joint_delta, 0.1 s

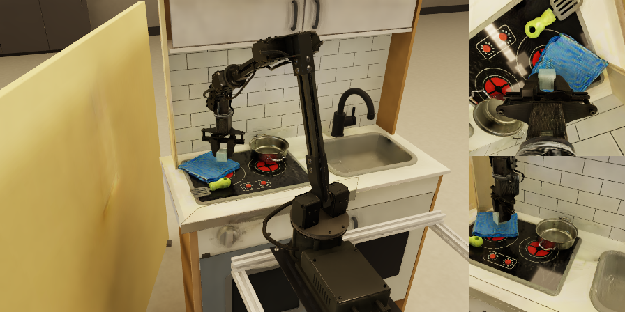R joints 12 20 12 1 58 40, 331 73 51, -2 0 -100, 49 87 -1, 24. Camera -497 307 528, 83 -26 -49, -30 -95 0

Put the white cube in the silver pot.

R501485491496508503476
